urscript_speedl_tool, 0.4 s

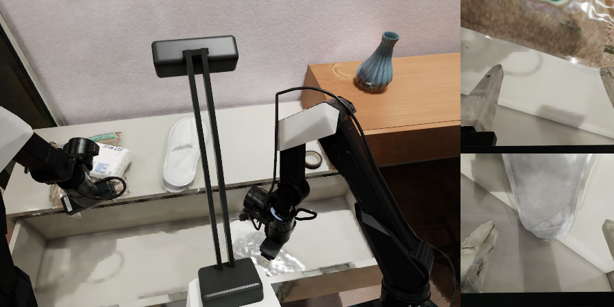R 132 799 328, 4 100 -4, 60 0 80, 100. L -355 693 399, -12 97 21, 86 -1 52, 90. Camera 987, 0 77 64, 100 0 0

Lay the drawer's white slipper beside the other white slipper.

speedl(in_tool([-0.003, 0.000, 0.053, 0.00, -0.01, 0.00]), a=5) # right
rq_move(0) # right
speedl(in_tool([0.057, 0.004, 0.015, 0.00, 0.00, 0.00]), a=5) # left
rq_move(28) # left
